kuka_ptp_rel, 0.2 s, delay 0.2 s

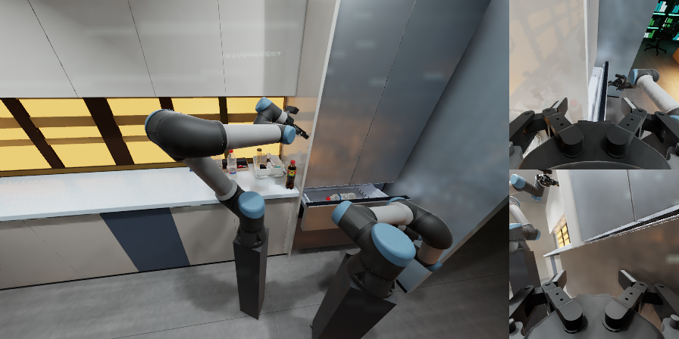R joints -229 12 46 -224 45 0, 547 -405 -109, 9 98 18, 98 -6 -17, 85. L joints -203 -119 127 -150 -116 17, 398 110 429, 48 -68 -56, -80 -59 3, 85. Camera -460 52 666, 81 32 -49, 37 -93 0

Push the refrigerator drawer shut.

R: PTP_REL {A1 0.86, A2 0.44, A3 -1.31, A4 1.11, A5 -0.83, A6 -0.33}
R: GRIP(84.6)
L: PTP_REL {A1 0.19, A2 0.59, A3 0.32, A4 0.03, A5 0.57, A6 0.25}
L: GRIP(84.5)
